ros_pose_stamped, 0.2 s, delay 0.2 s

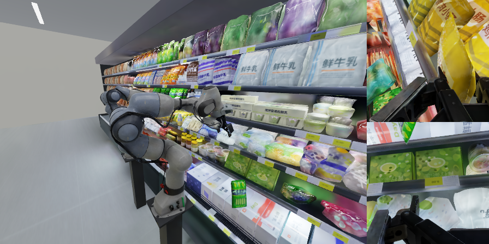R 351 -428 671, 47 -2 -88, 3 100 -1, 88. L 355 619 640, 38 81 -44, 91 -26 31, 30. Camera -353 -946 993, 56 78 -27, 81 -58 0
right_pose: {position: {x: 0.3510, y: -0.4275, z: 0.6710}, orientation: {x: 0.013, y: 0.971, z: -0.007, w: 0.241}}
right_gripper: {position: 0.0879}
left_pose: {position: {x: 0.3550, y: 0.6194, z: 0.6397}, orientation: {x: -0.625, y: -0.574, z: -0.490, w: 0.202}}
left_gripper: {position: 0.0305}

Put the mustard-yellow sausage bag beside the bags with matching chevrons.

right_gripper: {position: 0.0880}
left_pose: {position: {x: 0.3964, y: 0.6586, z: 0.6334}, orientation: {x: -0.573, y: -0.591, z: -0.532, w: 0.200}}
left_gripper: {position: 0.0000}
